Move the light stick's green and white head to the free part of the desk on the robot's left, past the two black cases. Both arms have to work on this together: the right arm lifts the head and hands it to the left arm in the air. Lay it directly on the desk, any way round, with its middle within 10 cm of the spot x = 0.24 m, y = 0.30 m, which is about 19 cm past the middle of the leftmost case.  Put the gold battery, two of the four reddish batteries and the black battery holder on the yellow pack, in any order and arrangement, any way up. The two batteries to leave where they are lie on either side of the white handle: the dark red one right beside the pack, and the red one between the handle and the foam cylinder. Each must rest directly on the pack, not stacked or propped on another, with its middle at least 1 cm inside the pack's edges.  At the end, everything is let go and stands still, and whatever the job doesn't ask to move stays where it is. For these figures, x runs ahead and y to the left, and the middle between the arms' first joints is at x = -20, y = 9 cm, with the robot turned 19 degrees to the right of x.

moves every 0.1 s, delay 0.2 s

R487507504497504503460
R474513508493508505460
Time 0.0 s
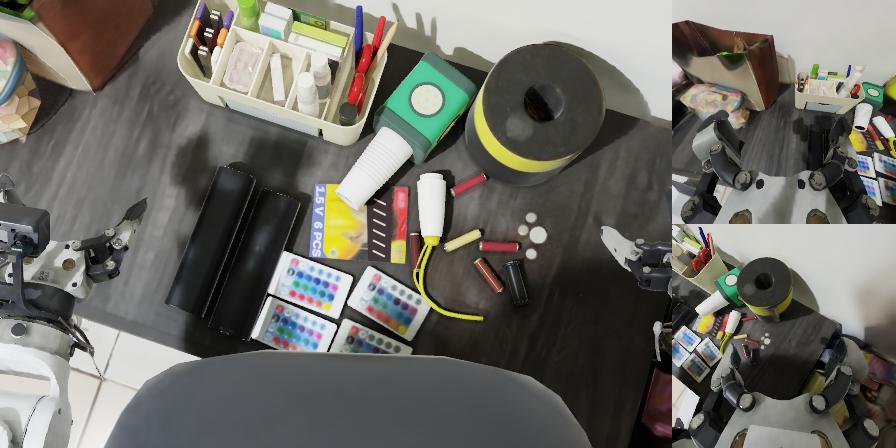C581 R583714291480561577597501524121e591686166 L435703297515526595599501485120e418682157

R471510508494505505460
R471509510495505505477
R470513510493508506489
R466513510494507507500
R467513511494507506500
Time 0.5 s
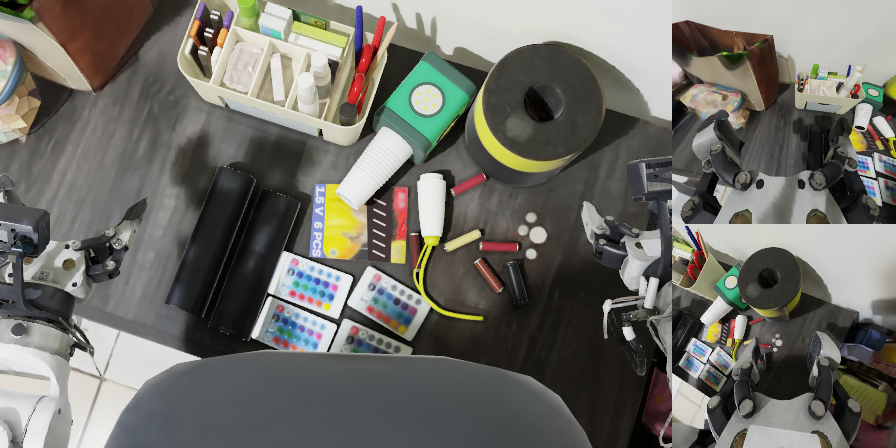C581 R573720294485568572599510510068e589692172 L435703297515526595599501485120e418682157

R466515511494508506500
R464514512495508506500
R464515511495508507500
R465514512496508507500
R465515511496509506500
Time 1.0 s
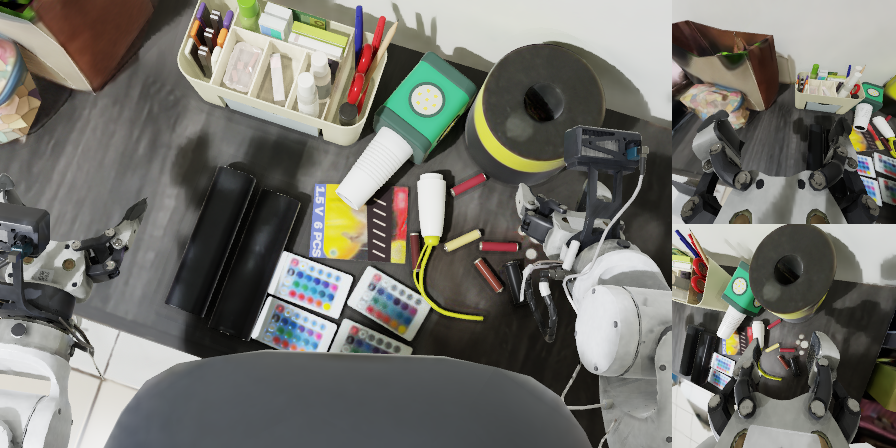C581 R557728299489574566598521493067e581700183 L435703297515526595599501485120e418682157

R476510507497506504500
R475509507498505504500
R474513510498509504500
R465516510498509506500
R476510507499506504500
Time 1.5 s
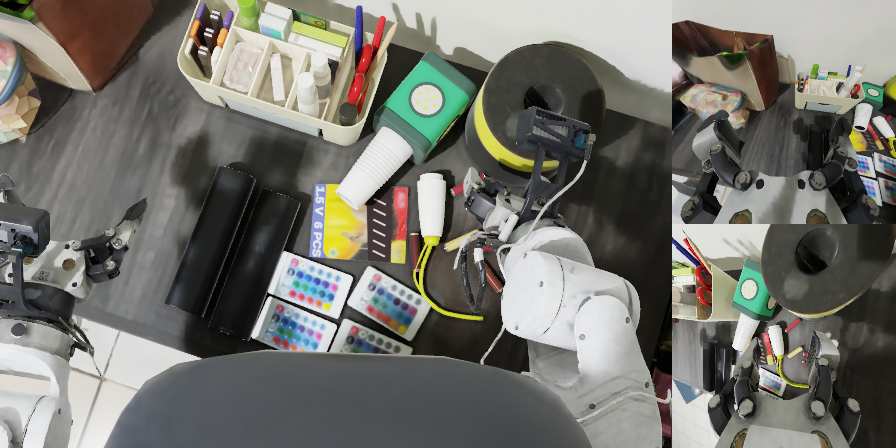C581 R544734303492577563593528477067e570705191 L435703297515526595599501485120e418682157

R477510507499506504500
R473513510500510504500
R467515509499509505500e449499503
R475510506499506504500e455497500
R481509504499506503500
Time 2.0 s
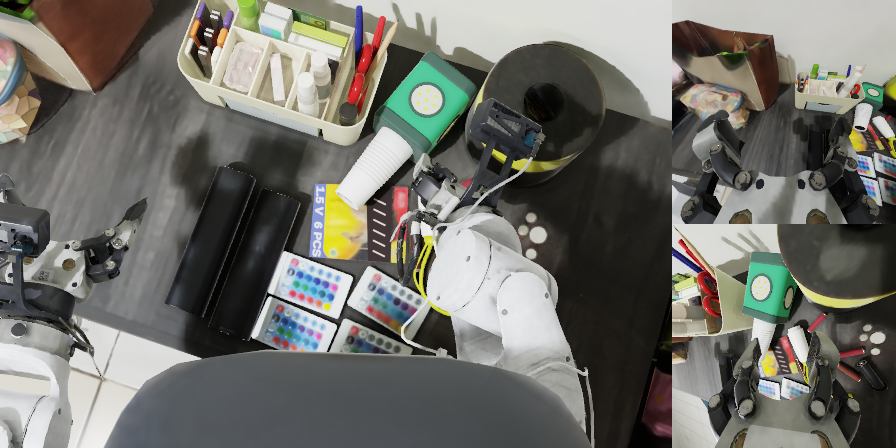C581 R532740307496578563587534464067e557707194 L435703297515526595599501485120e418682157

R485510504500506502500
R484509504500505502500e475495500
R490505502500503502500e488498501 Le500500500
R493505501500503501500
R496503500e502501502 Le500500500
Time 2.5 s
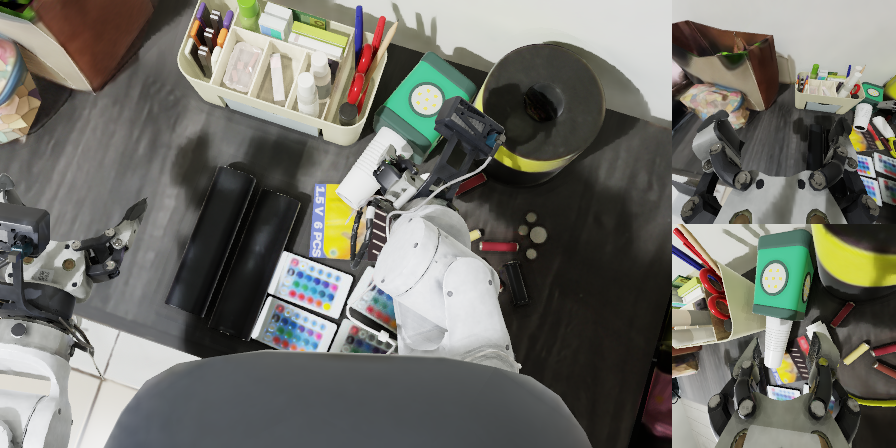C581 R521745310499578563580539454067e540705195 L435703297515526595599501485120e418682157

R492502501500501501500
R496501502e501501502 Le500500500
R495502501500501501500
R497501501e501500502 Le500500500
R495502501500501501500
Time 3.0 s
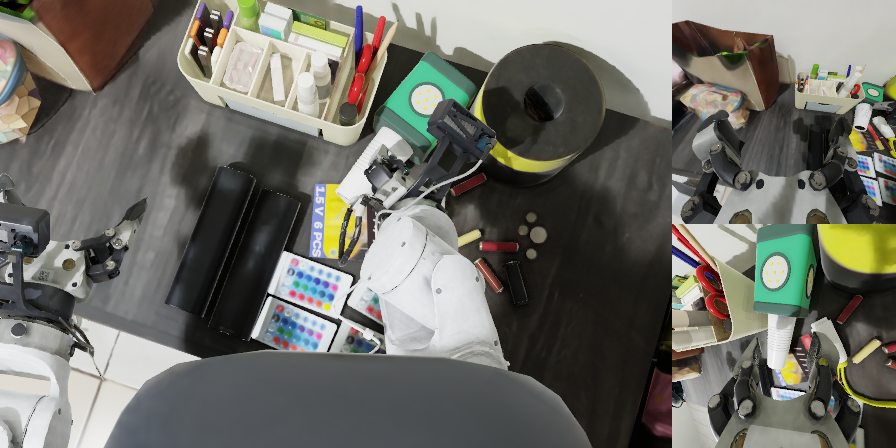C581 R519746311500578563578539452067e539705195 L435703297515526595599501485120e418682157

R497501502e501500502 Le500500500
R496501501
R496501502500501500500
R496502501e501501503 Le500500500
R495501501500501500500
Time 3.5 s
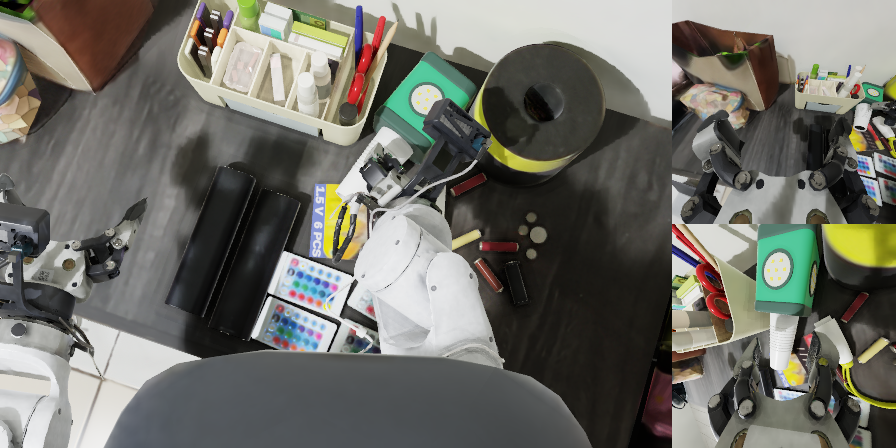C581 R518747311500578563577540451067e539705196 L435703297515526595599501485120e418682157

R496502502501502500500
R496502501
R497501500
hold
hold
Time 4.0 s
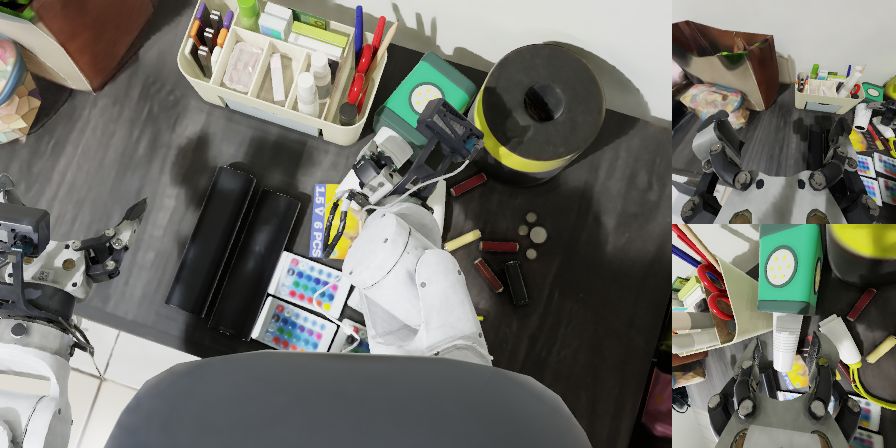C581 R516747312501577564576541449067e538705197 L435703297515526595599501485120e418682157

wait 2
Re506502502 Le500500500
R499510505
R500509506e502501506 Le500500500
R500512506
R501512508
R500513508
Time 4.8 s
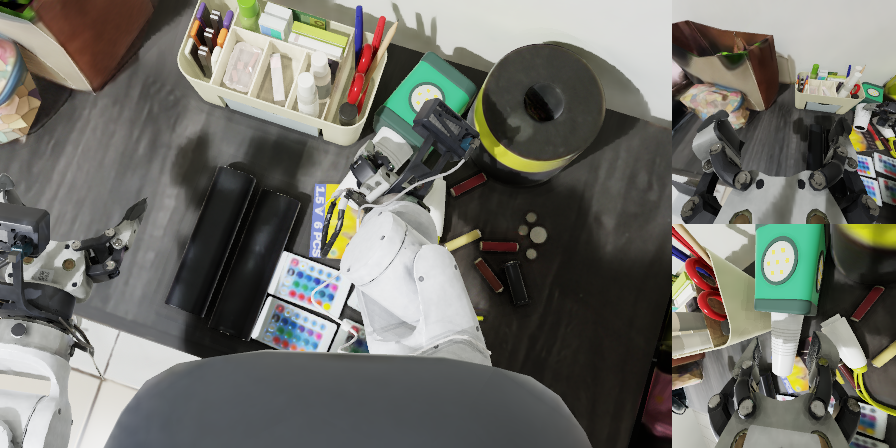C581 R515751313501577564576541449067e538705198 L435703297515526595599501485120e418682157

R500511508
R500506505e501500505 Le500500500
R501505504
R501505504
R501506504
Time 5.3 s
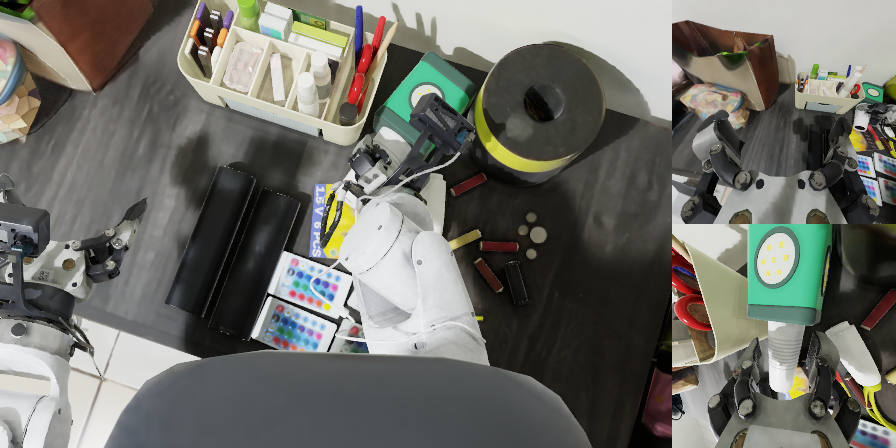C581 R515755316501577563576541449067e537705201 L435703297515526595599501485120e418682157

R501505504
R501502503e501500503 Le500500500
R500502502
R500503503
R500505503
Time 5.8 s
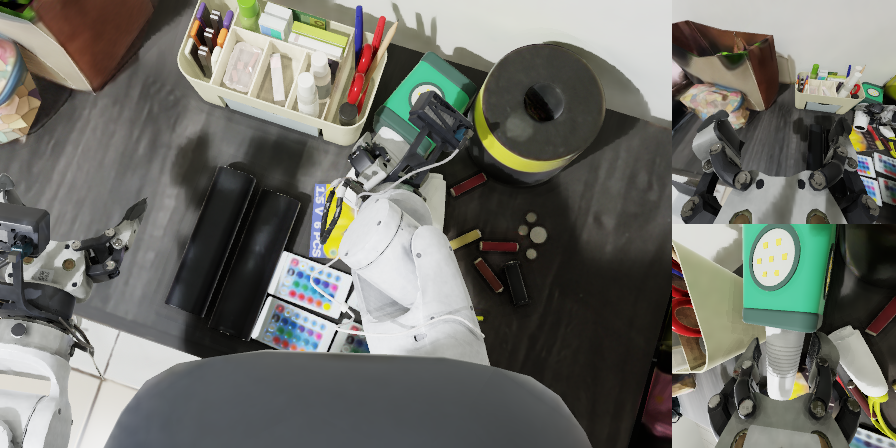C581 R515758318501577563576541449067e537705202 L435703297515526595599501485120e418682157

R501503503
R501501502
R501499501
hold
hold
